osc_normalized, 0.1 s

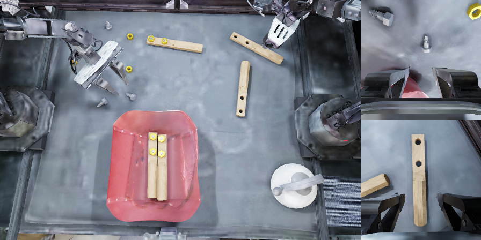R 268 -292 78, 13 22 -97, 85 -53 0, 48. L 88 155 81, -29 -44 -85, 83 -56 1, 34. Camera -246 -27 831, 30 1 -95, 3 -100 0

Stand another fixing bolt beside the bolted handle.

[0.003, -0.003, -0.001, 0.000, 0.000, 0.000, -0.53, 0.005, -0.002, 0.003, -0.002, 0.003, -0.008, -0.10]
